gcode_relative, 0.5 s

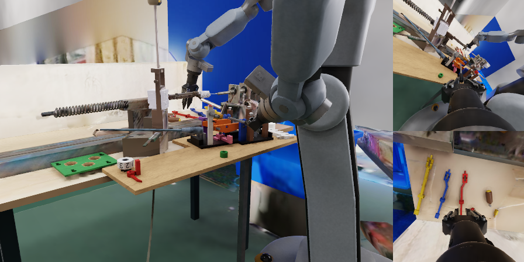R 647 -376 54, 28 -7 -96, 23 97 0, 27. L 167 115 118, 51 -76 -41, -44 -63 63, 15. Camera -71 926 307, 44 -86 -25, -89 -45 0

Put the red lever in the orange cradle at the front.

T1 G91 G1 X0.0 Y0.0 Z0.0 A0.0 B0.0 C0.0 S27.3
T2 G91 G1 X2.0 Y-16.4 Z-20.7 A-3.1 B1.5 C0.9 S0.0
